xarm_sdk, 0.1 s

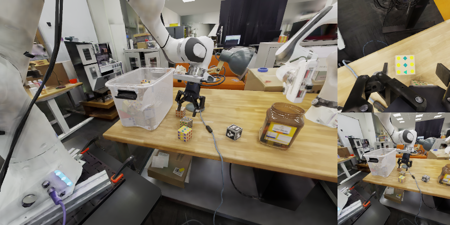R 494 -206 149, -43 6 -90, 13 99 1, 88. Camera -3 -472 476, 70 52 -49, 57 -82 -6
arm.set_servo_cartesian([493.7, -206.5, 149.1, 179.3, -25.6, 173.0])
arm.set_gripper_position(849)

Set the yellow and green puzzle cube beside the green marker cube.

arm.set_servo_cartesian([493.0, -208.0, 145.1, 179.6, -25.7, 172.9])
arm.set_gripper_position(846)
